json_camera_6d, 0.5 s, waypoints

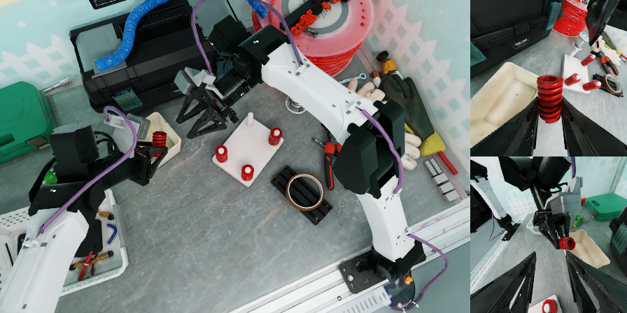R -96 -61 606, -76 64 12, -53 -71 46, 45. L -169 -16 659, 53 -35 77, 84 32 -43, 30. Camera 753, 0 -32 -95
{"right": {"position": [-0.096, -0.061, 0.606], "rotation": [-0.383, -0.289, -0.877, -0.526, -0.713, 0.464], "gripper": 0.045}, "left": {"position": [-0.169, -0.016, 0.659], "rotation": [0.102, -0.880, -0.464, 0.842, 0.324, -0.431], "gripper": 0.030}}

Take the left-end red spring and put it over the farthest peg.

{"right": {"position": [-0.097, -0.065, 0.596], "rotation": [-0.368, -0.255, -0.894, -0.530, -0.733, 0.426], "gripper": 0.046}, "left": {"position": [-0.143, -0.021, 0.633], "rotation": [0.211, -0.681, -0.701, 0.603, 0.655, -0.455], "gripper": 0.000}}
